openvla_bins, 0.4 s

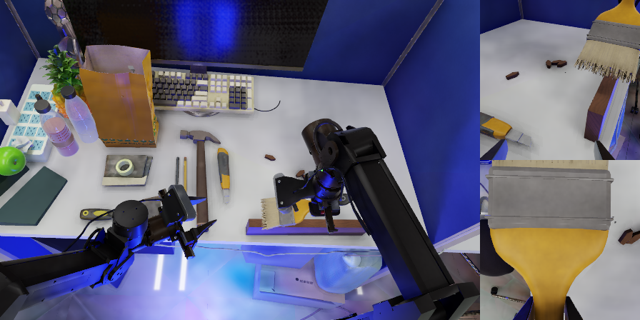R 171 96 738, 0 47 88, -5 -88 47, 20. L -79 119 762, 84 -23 49, 46 78 -41, 57. Camera 846, 10 -51 -86

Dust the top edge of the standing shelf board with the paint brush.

117 86 174 125 151 179 0 128 128 128 128 128 128 164
